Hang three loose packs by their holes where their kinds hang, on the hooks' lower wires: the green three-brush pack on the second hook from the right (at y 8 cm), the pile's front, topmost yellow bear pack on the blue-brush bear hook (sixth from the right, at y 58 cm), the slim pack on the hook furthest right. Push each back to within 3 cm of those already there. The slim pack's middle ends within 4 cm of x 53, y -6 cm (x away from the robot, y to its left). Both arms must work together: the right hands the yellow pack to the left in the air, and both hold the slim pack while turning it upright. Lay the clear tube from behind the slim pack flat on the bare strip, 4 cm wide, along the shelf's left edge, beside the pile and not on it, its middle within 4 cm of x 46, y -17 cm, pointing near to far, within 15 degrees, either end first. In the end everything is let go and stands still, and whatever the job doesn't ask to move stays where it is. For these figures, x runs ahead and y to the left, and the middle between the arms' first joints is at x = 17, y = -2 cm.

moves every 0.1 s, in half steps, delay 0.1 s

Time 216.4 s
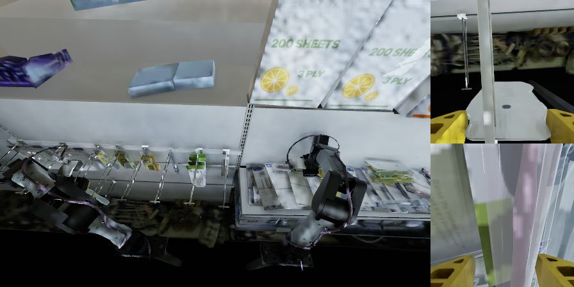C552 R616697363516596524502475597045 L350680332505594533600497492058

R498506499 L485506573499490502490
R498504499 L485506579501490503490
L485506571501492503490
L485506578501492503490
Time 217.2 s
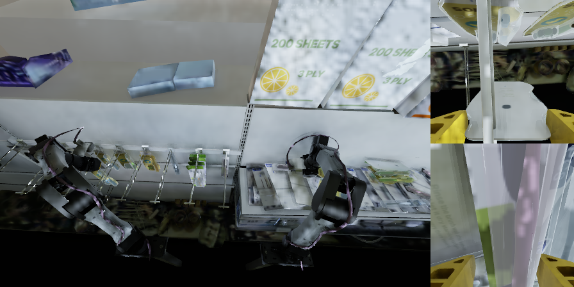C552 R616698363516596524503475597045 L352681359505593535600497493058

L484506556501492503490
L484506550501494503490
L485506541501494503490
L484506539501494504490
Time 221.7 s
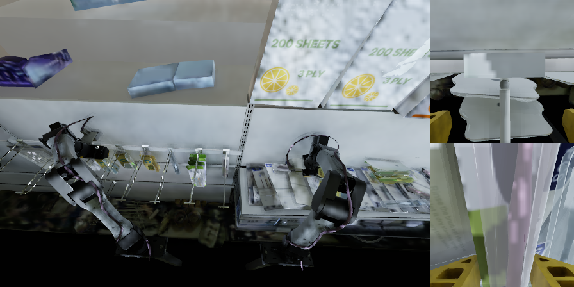C552 R616698363515596524503475597035 L351683375502593536600499497083

L499504502
L499504502
L497504501
L497504501
L499504502
L499504502
L497504501
L497504501
L499504502
L500506500
L500506500
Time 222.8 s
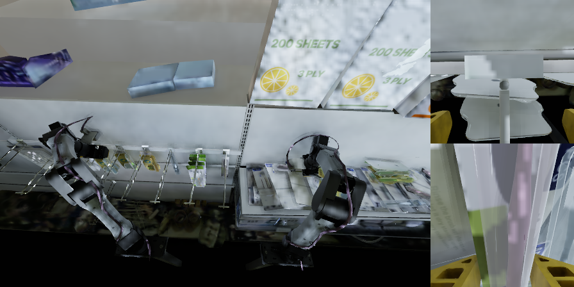C552 R616698363515596524503475597035 L351682375503593537600499496083

L500506500
L500506500
L500506500
L498506499
L500506500
L500504500
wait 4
R496464494 L499472491
R491430488502498501490 L499444485
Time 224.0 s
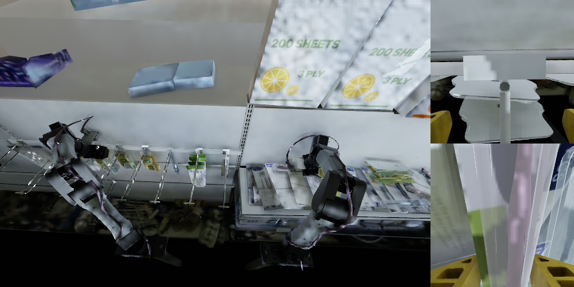C552 R616698363515596524503475597035 L351683375503593536600498496083

R471406481510496501490 L501416466504500499500
R451388476518494502490 L510404448505500498500
R435396473521492501490 L518412430506500496500
R428416475520492503490 L527400425511502498500
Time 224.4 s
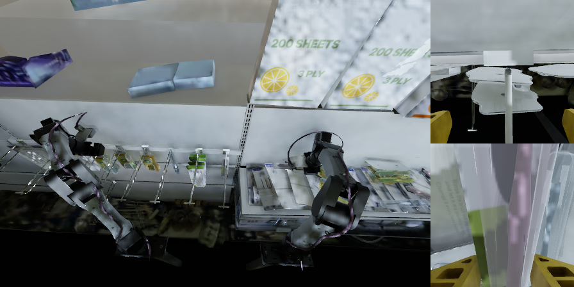C552 R614690362514595526502473596035 L350675374503592538600499496083

R432444471515492505490 L534390427516504502500
R454468479509496505490 L531414447515504501500
R452460479513496505490 L555438460516510497500
R445450481518496502490 L575460469519516494500
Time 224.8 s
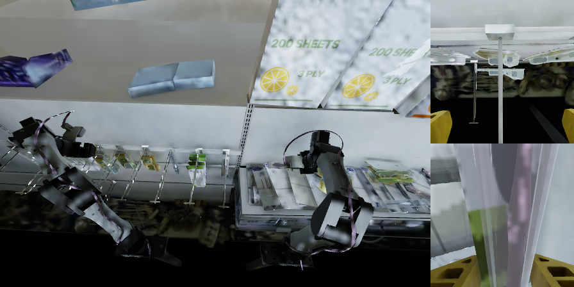C552 R603680358511593534497466594035 L352661364502590544600500496083

R440446479520494503490 L580466473520518492500
R439438480523494502490 L584454483529520497500
R443442480520494503490 L587450495535522502500
R442448479520494503490 L594456497536524500500
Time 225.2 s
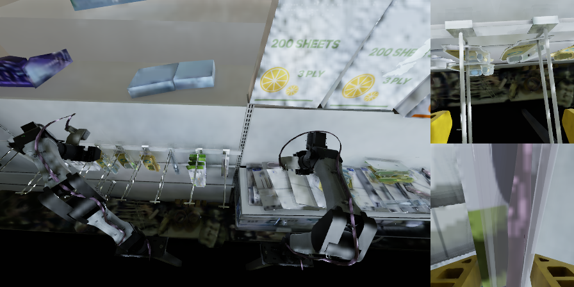C552 R594674356508590542494458591035 L363659359510587549599494489083

R438448476520494503490 L597456503540524501500
R439446474521494505490 L597456509542524502500
R443444475521496505490 L595460508542522502500
R446444472521496505490 L593456508542522502500
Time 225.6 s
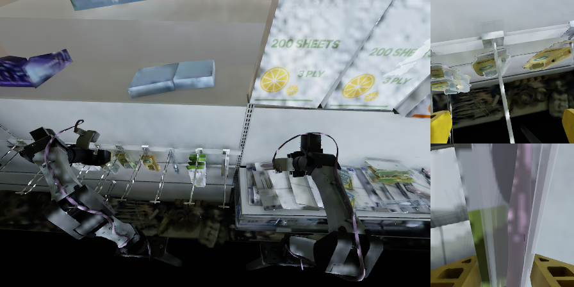C552 R584667352504586550489450586035 L377656358517578560597495478083

R442446471521496505490 L593456508542520502500
R447450469520496505490 L591458507540520501500
R450448467522496504490 L592458505540520500500
R454448467522498504490 L590456504541520498500
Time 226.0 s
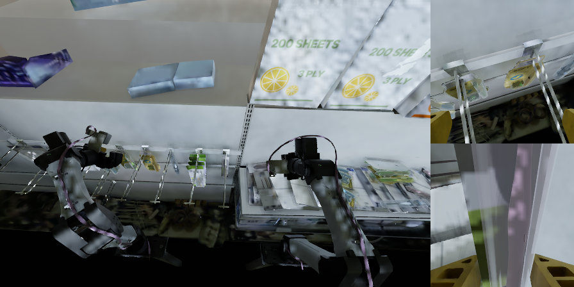C552 R573660348498581558486442580035 L392652358524568569594501467083

R456448468521498505490 L586458503539520497500
R456446468523496506490 L587456499539520497496
R459446466523496508490 L591456496539522497500
R459446466524496509490 L587458495537520498500
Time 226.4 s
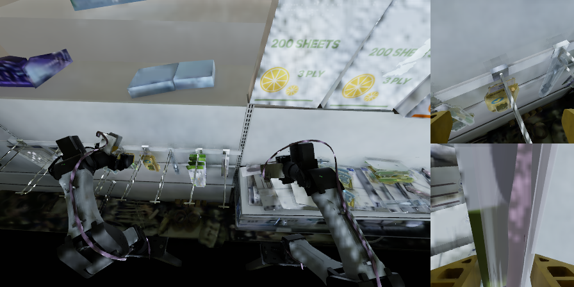C552 R564654343491576564483435574035 L406649358533556576590505457081

R460446464524496509490 L586456490537522498500
R460444464524496509490 L585456488536522496500
R463446466524498511490 L580460484536522496500
R465442466524498511490 L582460478536522496500
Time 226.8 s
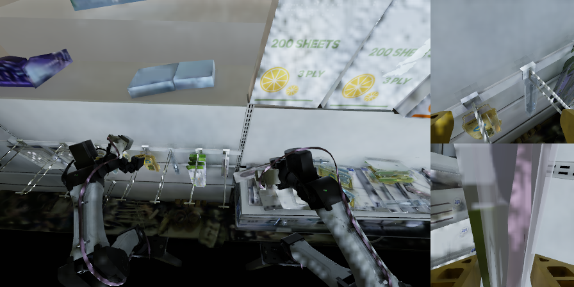C552 R554648337482569570480428566035 L420645356543544578584511447080

R468438465525498513490 L581460474535522498500
R469436468527498514490 L577460474533522497500
R469430468529498514490 L577460470535522498500
R467422467530498517490 L575464467536522496500
